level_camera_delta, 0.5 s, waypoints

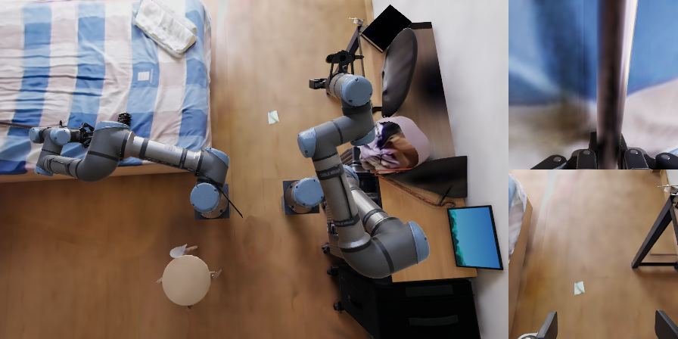R 260 1028 498, -3 86 51, 100 0 6, 88. L -850 1637 476, 51 82 24, 11 -34 93, 19. Camera 2006, 0 99 17, 100 0 0

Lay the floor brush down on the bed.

L499505500500500500481
